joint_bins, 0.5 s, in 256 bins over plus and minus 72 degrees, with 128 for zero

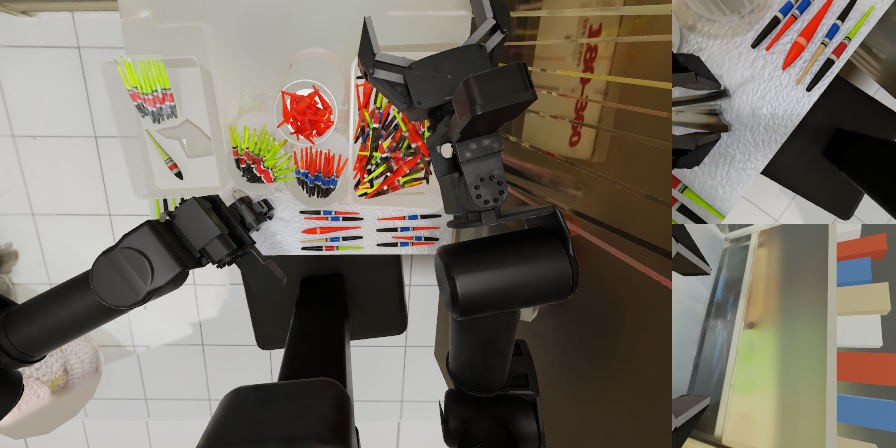R joints 18 -8 -3 -136 -9 38 4, 461 -221 279, 96 15 -24, 15 -99 0, 107. L joints -24 39 -76 -111 -49 11 -78, 194 53 16, -15 -9 -98, -52 85 0, 43. Camera 344 -122 699, -26 4 -96, -13 -99 0

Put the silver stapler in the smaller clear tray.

128 128 128 128 128 128 128 255 127 132 132 111 129 134 116 0
